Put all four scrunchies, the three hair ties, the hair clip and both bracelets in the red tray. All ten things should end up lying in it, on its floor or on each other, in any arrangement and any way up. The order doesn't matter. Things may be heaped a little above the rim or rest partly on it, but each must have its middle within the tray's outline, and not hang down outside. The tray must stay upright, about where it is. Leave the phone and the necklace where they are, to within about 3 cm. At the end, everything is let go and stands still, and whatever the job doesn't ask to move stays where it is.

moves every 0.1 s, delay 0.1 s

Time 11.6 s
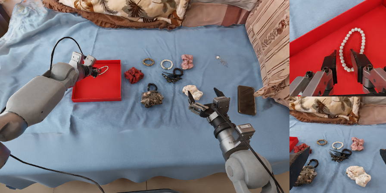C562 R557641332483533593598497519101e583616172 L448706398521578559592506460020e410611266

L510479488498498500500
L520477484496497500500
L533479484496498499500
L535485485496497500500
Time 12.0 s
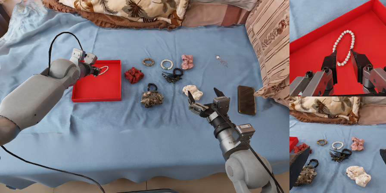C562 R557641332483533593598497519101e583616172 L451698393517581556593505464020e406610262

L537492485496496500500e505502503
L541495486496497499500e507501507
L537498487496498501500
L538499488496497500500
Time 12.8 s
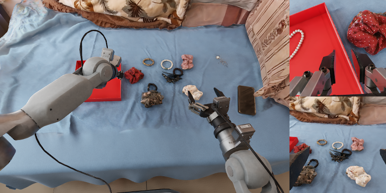C562 R557641332483533593598497519101e583616172 L478696383510588547597502476024e414611269

L536500489496498501500
L537501488496497500500
L536502488496496500500
L535503488495496500500e523499515
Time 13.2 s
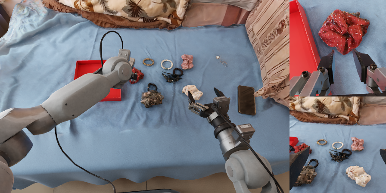C562 R557641332483533593598497519101e583616172 L492696378507590543598502481027e422612274

L522503492497498500500e510491515
L516501496499499501505
L516503495498497502505
L523502492497498500500
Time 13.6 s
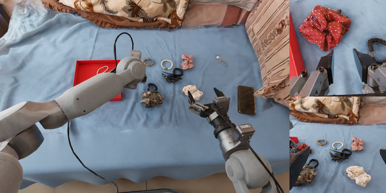C562 R557641332483533593598497519101e583616172 L501697375505592539599501485029e428611279

L515502494e505489514
L507504497499498500500e501484516
L505503500500499502500
L510503497499500501500
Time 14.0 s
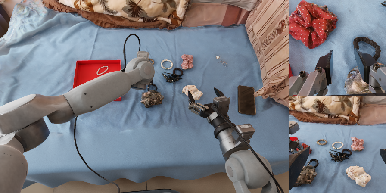C562 R557641332483533593598497519101e583616172 L508698373504593537599500488031e432609283

L509503497e506490511
L506503498499499501500e504486514
L504501500
L506502499499500501500
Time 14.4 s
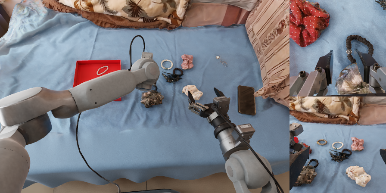C562 R557641332483533593598497519101e583616172 L511699371504593535599500489031e434606286

L507503498
L503502499e503491508
Le500491507
L497500502
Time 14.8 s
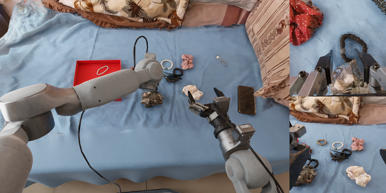C562 R557641332483533593598497519101e583616172 L514699371504594534599500489031e436604288

hold
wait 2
L501512505500501496500
L503524509499502493500
L496526507498501497500
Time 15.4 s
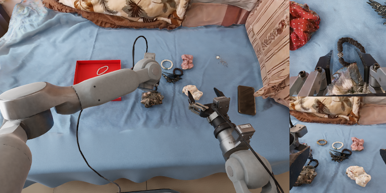C562 R557641332483533593598497519101e583616172 L515702373508593535599496487031e436603289

L496520504
L503512501e507494507
L502509500e504492507
L499505503501500501489
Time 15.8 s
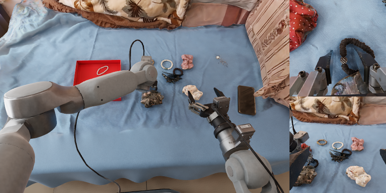C562 R557641332483533593598497519101e583616172 L515709374510594533599494487031e438603290

L500503502500500500489
L502502499500500500472
L501502499500500500477
L502501498500500500489
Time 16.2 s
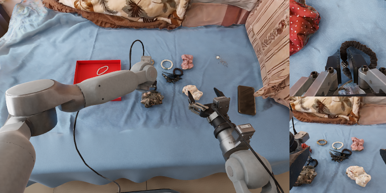C562 R557641332483533593598497519101e583616172 L514710375510594534599495487010e439602290

L501501498499500500493
L502501498499500500493
L502501499500500500493
L501493499
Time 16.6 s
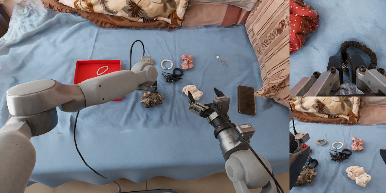C562 R557641332483533593598497519101e583616172 L514710375509594534599495487008e439602291

L500485499
L500473501e488484508
L501464503e486480510
L501475504
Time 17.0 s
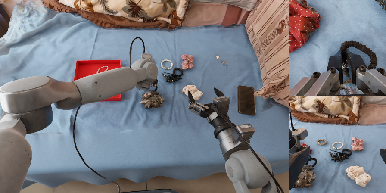C562 R557641332483533593598497519101e583616172 L514703374509594533599495488008e436600292

L502491502
hold
hold
hold
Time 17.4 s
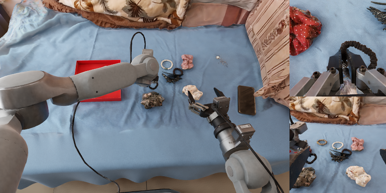C562 R557641332483533593598497519101e583616172 L515699375510594534599495487008e434597293

L492499504500502500493
L485498508500504500493
L474496514501505501493
L471495516501506502493
L468495517501506502493e485476507
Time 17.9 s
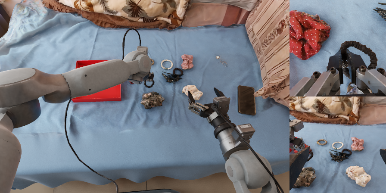C562 R557641332483533593598497519101e583616172 L509698378512594533598495480008e430594293

L469495517501506501493e486473508
L467494518501506502493
L467495518501506503493
L469495518501506502493
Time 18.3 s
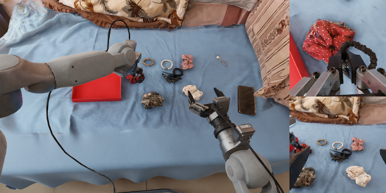C562 R557641332483533593598497519101e583616172 L498697383514594532596496471008e424585295

L469495517500506502492e493477506
L467496517501506502492e495475507
L466495519502506502492
L465498518501506502492
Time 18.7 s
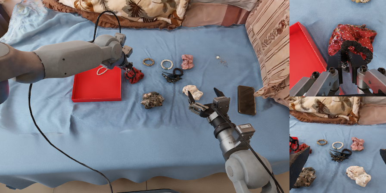C562 R557641332483533593598497519101e583616172 L487695389516594532592497461009e422578297

L466499518500506502492
L467503517501505502493e506487506
L468507517501505502493e510491507
L472513514501506503494
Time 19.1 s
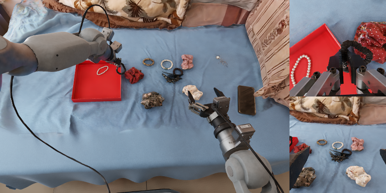C562 R557641332483533593598497519101e583616172 L475696395518594530588498453007e422574298

L476514513501503502494
L483514508500502501494
L490514505
L494513503
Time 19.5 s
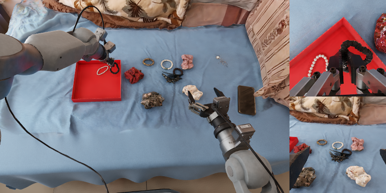C562 R557641332483533593598497519101e583616172 L468701399518594530585500448007e426576300

L497513501
L497510501
L497508501
L497509501
